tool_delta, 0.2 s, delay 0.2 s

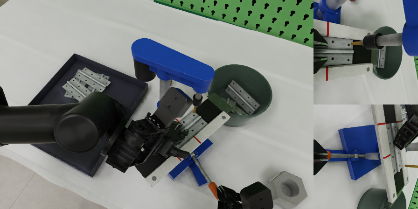R 165 659 134, -30 64 71, 92 -1 39, 0. L 62 599 279, 54 70 46, 66 0 -75, 16. Camera 772, 0 86 52, 100 0 0

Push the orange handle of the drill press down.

R455498521501499501500 L489500471500501500501
